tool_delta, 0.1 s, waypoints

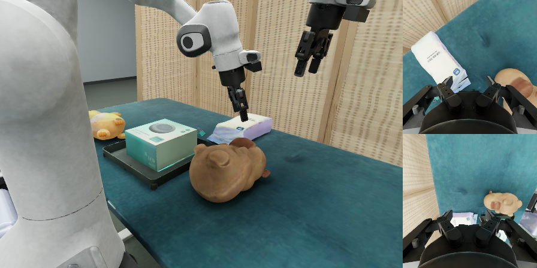R 276 84 632, -12 99 11, -70 -1 -72, 85. L 126 229 725, 26 96 6, 12 3 -99, 85. Camera 364, 0 38 92, 100 0 0

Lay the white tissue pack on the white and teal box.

R466473519500497501501 L492467497491499521500
